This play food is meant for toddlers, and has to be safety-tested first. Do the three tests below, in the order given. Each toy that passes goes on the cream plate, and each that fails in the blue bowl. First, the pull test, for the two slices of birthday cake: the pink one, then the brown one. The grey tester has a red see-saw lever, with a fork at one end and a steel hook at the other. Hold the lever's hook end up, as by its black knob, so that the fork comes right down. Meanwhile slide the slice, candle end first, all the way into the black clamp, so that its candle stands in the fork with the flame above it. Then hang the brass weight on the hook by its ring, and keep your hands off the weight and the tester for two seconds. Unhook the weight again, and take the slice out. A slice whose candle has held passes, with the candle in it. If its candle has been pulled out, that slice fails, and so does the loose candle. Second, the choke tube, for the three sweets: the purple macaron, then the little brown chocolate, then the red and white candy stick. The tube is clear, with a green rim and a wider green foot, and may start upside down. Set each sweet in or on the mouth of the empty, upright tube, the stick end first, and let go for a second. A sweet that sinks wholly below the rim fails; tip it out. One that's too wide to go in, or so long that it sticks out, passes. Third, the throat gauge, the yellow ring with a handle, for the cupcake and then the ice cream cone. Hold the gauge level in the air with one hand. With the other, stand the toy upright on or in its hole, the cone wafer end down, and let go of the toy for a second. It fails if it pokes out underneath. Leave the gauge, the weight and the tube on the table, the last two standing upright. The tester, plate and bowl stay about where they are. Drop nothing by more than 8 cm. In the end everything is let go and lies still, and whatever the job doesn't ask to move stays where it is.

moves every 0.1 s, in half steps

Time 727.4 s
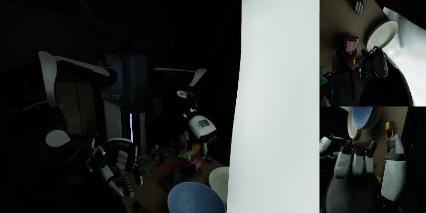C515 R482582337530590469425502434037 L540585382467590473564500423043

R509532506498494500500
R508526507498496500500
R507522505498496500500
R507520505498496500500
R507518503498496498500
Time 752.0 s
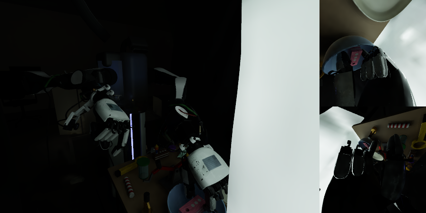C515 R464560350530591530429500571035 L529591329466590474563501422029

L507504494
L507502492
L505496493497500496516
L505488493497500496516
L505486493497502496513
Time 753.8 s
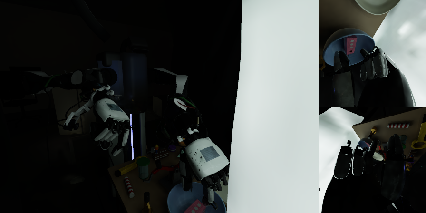C515 R464560350530591530429500571035 L528582329467590473561499421035

L514424536498498492500
L508430558500500490500
L505452573501500487500
L508468578503500485500
L508482576503500487500
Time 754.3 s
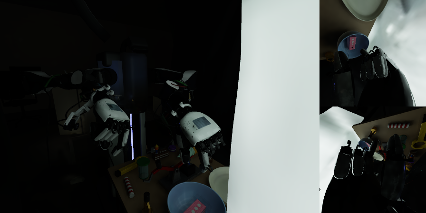C515 R464560350530591530429500571035 L528568342476594474561493421035

L506492576501498487500
L504498579501498485500
L502502577503500487500
L500510578503500487500
L503514571501500487500
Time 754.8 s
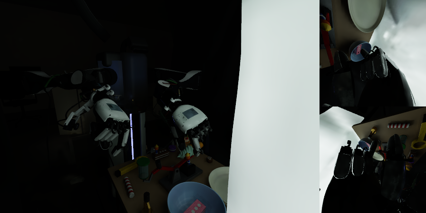C515 R464560350530591530429500571035 L528568359487596474560487421035

L503516563504500489500
L502514551504500491500
L502508528
L501508524
L503510524499500496500
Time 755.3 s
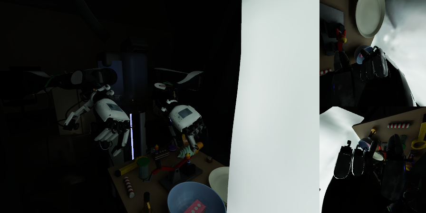C515 R464560350530591530429500571035 L528570368492596475559484421035

L503512524
L503512522501500496500
L502510518
L502508518502500498500
L502508518502500498500
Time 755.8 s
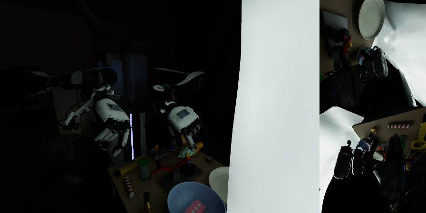C515 R464560350530591530429500571035 L528572372494597475558483421035

L501508516501498496500
L502506510
L501504506
hold
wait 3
L498520500500500502500
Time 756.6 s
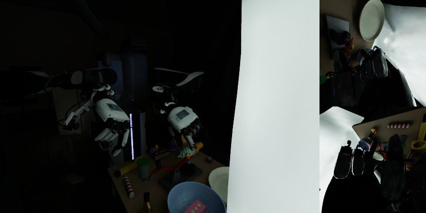C515 R464560350530591530429500571035 L528573374496597475559482421035

L498532498498502502500
L498536500
L500526500
L502520498498500500500
L501518496
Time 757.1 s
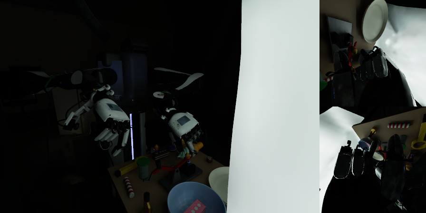C515 R464560350530591530429500571035 L529579374495596474559481422035

L500518498
L498518498
L497516496
L497514496
L498510498
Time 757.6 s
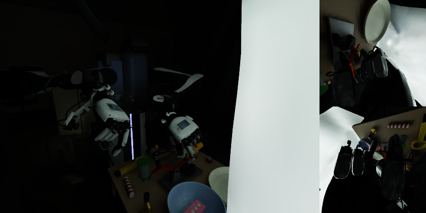C515 R464560350530591530429500571035 L529583373495596474559482422035

L498508498
L500504498500500500462
L500502498500500500462
L498500498500500500477
L500500498500500500487
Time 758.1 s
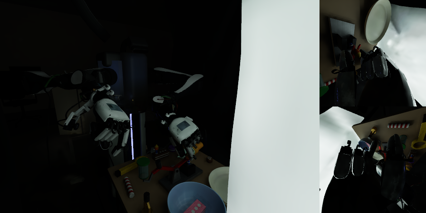C515 R464560350530591530429500571035 L529583373495596474559482422017

L500500498500500500487
L500500498500500500487
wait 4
L515492511
L532486524
L537476531
L548468535
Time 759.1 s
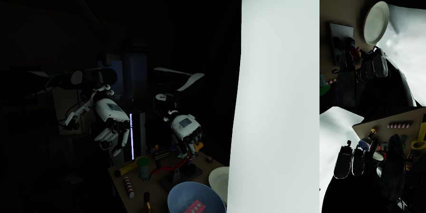C515 R464560350530591530429500571035 L532581376495596474558482421016

L531450504497488505490
L514434470492480512490
L499442439489476515490
L486460425487474515490
L482482442490480512490
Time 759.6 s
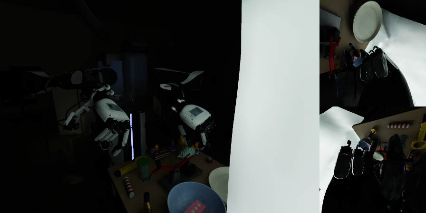C515 R464560350530591530429500571035 L536570367491593466573483434016

L478492443493480514490
L478496435493476516490
L482496444494482511490
L481498441492480512490
L478502433491476516490
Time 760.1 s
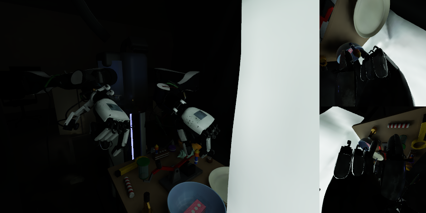C515 R464560350530591530429500571035 L532570354487590458585489449016

L481500447492480512490
L480506445492480512490
L478516435491478514490
L481516447494482511490
L477526450494484511490
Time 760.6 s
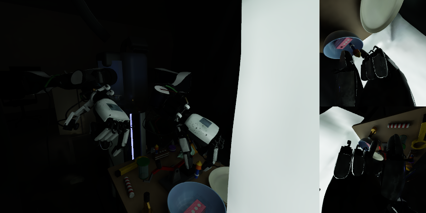C515 R464560350530591530429500571035 L530571341486585449593494464016

L477538450494482511490
L481538459496486509490
L483538477499492506490
L486538491499496504490
L491536496
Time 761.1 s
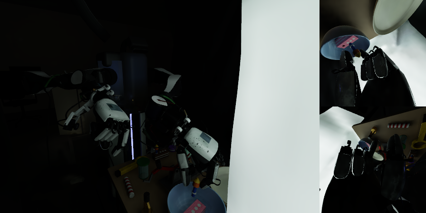C515 R464560350530591530429500571035 L527579333485581444597500474016

L496524501
L500518500
L500516500
L500518500
L498518502
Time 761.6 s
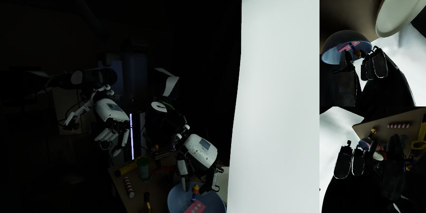C515 R464560350530591530429500571035 L527583333485581444597500474016

L498520502
L498518502
L499518504
L499516504502498502520
L499516506504498501520
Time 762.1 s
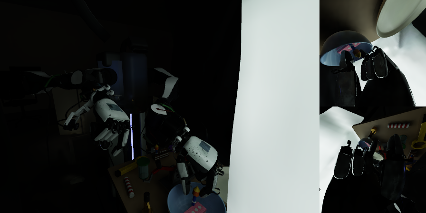C515 R464560350530591530429500571035 L527585332486581443597499474019

L497514507504498501517
L497508505502500500510
L496502503500500500507
L500502502500500500506
L502502502500500500505
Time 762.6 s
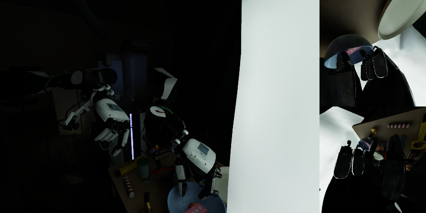C515 R464560350530591530429500571035 L526587333485582444597500474026

L500500502500500500505
L500500500500500500505
L500500500500500500505
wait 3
L501470504
L501440506
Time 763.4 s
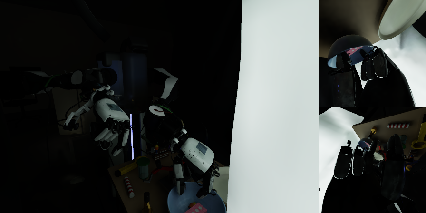C515 R464560350530591530429500571035 L525585334485582446596500474027

L504448501
R529506500504502497505 L509444512498502500522
R558512502507506494505 L505444532500506500522
R550510504504500497505 L504460528502504500517
R557512507504498499505 L504476538502508498511
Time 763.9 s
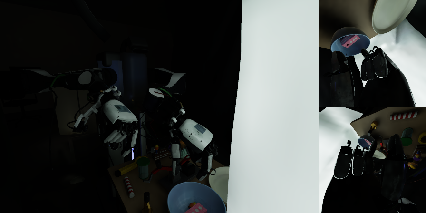C515 R472561351535588532432500573036 L524573338483582446595500470042

R566514505505504497505 L499490555504514497508
R574516503504504497505 L495500566506516499506
R577516508505502495500 L499500572504518497505
R577518508505504495500 L498500578504520497505
R575518505505504495500 L497502582505520497505
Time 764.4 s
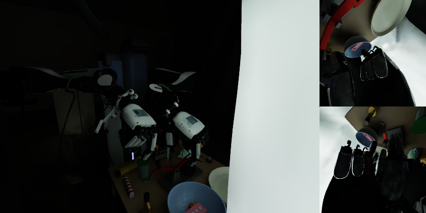C515 R488564351543584533438501578037 L520572353476584451589499455044

R550512506 L504502556504512497505
R544510505502500500500 L501500555504512497505
R546512503504506497500 L495500564504518497500
R549514502504506497500 L490500578504522497500
R538510506 L498502558504514497500
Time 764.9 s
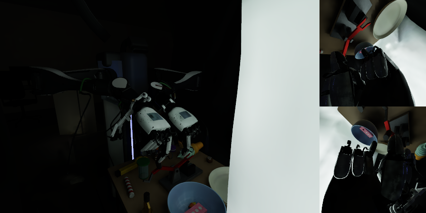C515 R498566352546582534441500580037 L518572366471585457583499444045

R519506504 L500502557504512497500
R507502503 L495504566504516497500
L490506580505520497500
L496506558504514497500
L497510554502514498500
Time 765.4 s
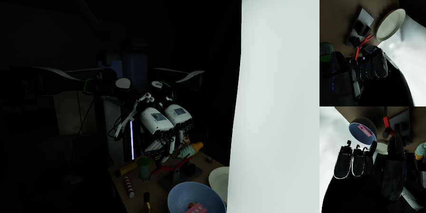C515 R500566352546582535440500580037 L515573381468587463574498432045

L495516562502518498500
L490526578505520497500
L495520556505512497500
L497524552504512497500
L493530553504516497500
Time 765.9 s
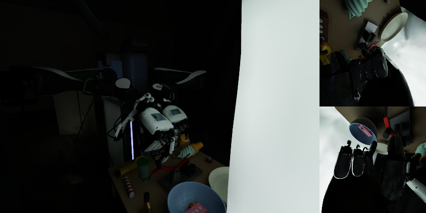C515 R500566352546582534440500580037 L513578394466589469564498423045

L492536561506516499500
L493532553504512499500
L496524540504510497500
L497520533504508497500
L497516527502506500500
